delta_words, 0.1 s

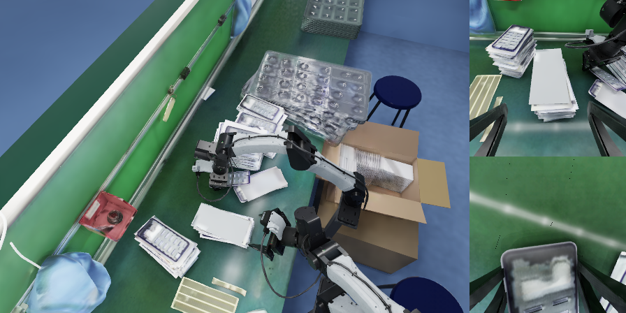R -71 1056 603, -17 99 -2, 3 3 100, 75. L 73 905 335, -83 45 33, 35 -4 93, 97. Camera 1075, 0 83 56, 100 0 0

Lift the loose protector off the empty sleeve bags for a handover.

R left 5 up 6 near 6 cw 4 close 5 L right 0 open 1
